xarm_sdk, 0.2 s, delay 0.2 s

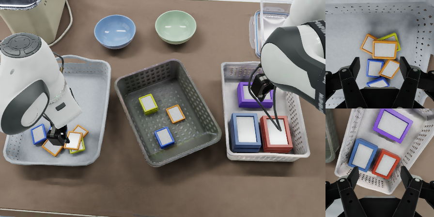R 453 -237 170, 0 0 -100, 47 -88 0, 77. L 361 285 74, -1 2 -100, -100 1 1, 70. Camera 11 -2 858, 48 4 -88, 8 -100 -1
right.set_servo_cartesian([453.3, -237.5, 169.9, 179.8, 0.2, 28.3])
right.set_gripper_position(746)
left.set_servo_cartesian([360.6, 284.8, 73.6, 179.5, 1.1, -90.4])
left.set_gripper_position(678)

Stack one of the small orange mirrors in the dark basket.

right.set_servo_cartesian([453.3, -237.4, 169.9, 179.7, 0.2, 28.3])
left.set_servo_cartesian([352.1, 294.8, 56.2, 180.2, 1.0, -92.7])
left.set_gripper_position(688)
